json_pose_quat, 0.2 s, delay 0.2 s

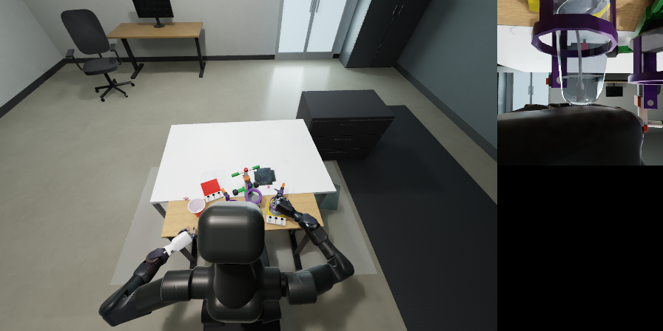R 475 -194 153, 92 17 -37, -18 98 0, 24, tips -54 93 165, -58 136 178, -50 91 113, -69 94 108, -86 95 101. L 318 320 35, 92 18 -34, 19 -98 0, 44, tips -5 113 152, -4 179 160, 16 107 102, 27 112 103, 43 113 105. Camera -95 -35 1141, 63 1 -78, 2 -100 0
{"right": {"position": [0.475, -0.194, 0.153], "rotation": [0.561, -0.074, 0.823, 0.050], "gripper": 0.024, "thumb": [-0.054, 0.093, 0.165], "index": [-0.058, 0.136, 0.178], "middle": [-0.050, 0.091, 0.113], "ring": [-0.069, 0.094, 0.108], "little": [-0.086, 0.095, 0.101]}, "left": {"position": [0.318, 0.320, 0.035], "rotation": [0.054, -0.815, -0.077, -0.571], "gripper": 0.044, "thumb": [-0.005, 0.113, 0.152], "index": [-0.004, 0.179, 0.160], "middle": [0.016, 0.107, 0.102], "ring": [0.027, 0.112, 0.103], "little": [0.043, 0.113, 0.105]}}

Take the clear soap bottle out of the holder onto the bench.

{"right": {"position": [0.477, -0.196, 0.192], "rotation": [0.571, -0.072, 0.816, 0.046], "gripper": 0.000, "thumb": [-0.054, 0.092, 0.165], "index": [-0.058, 0.137, 0.178]}, "left": {"position": [0.318, 0.321, 0.036], "rotation": [0.052, -0.814, -0.079, -0.572], "gripper": 0.050, "thumb": [-0.005, 0.114, 0.152], "index": [-0.004, 0.178, 0.160]}}
